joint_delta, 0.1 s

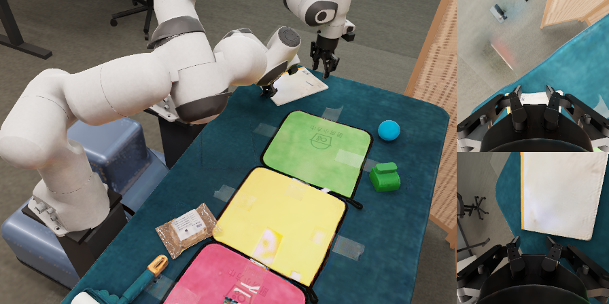R joints 26 67 52 -92 -28 145 -25, 184 451 30, -39 32 -86, 73 -46 -50, 59. L joints 44 25 5 -130 -5 152 -48, 343 645 27, -2 -3 -100, 83 -56 0, 55. Camera 653 -623 904, -34 61 -72, 87 48 0

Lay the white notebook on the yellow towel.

R500500500500500500500501 L502515497506496517502501
